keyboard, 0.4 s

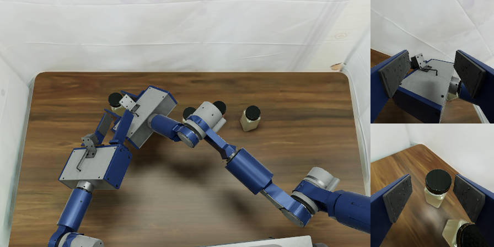R -181 1088 419, -62 62 49, 62 0 78, 57. L -157 944 327, 29 21 93, 79 -61 -11, 61. Camera 1205, 0 95 32, 100 0 0

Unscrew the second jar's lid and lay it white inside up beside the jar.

R> d5 f5 s21 z7 L> d4 f3 w10 k6 e3 j5
